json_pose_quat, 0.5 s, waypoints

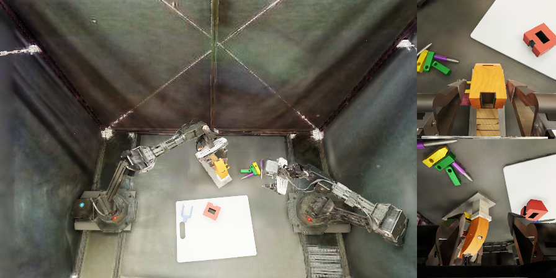R 114 -235 177, 10 57 -82, -98 18 1, 56. L 195 -34 141, -47 -34 -81, -58 81 0, 56. Camera -210 14 1247, 44 1 -90, 1 -100 0
{"right": {"position": [0.114, -0.235, 0.177], "rotation": [0.230, -0.609, 0.733, 0.198], "gripper": 0.056}, "left": {"position": [0.195, -0.034, 0.141], "rotation": [0.290, 0.290, -0.907, 0.094], "gripper": 0.056}}

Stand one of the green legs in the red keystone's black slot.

{"right": {"position": [0.150, -0.226, 0.160], "rotation": [0.157, -0.758, 0.551, 0.313], "gripper": 0.057}, "left": {"position": [0.223, 0.004, 0.206], "rotation": [0.253, 0.244, -0.930, 0.103], "gripper": 0.057}}
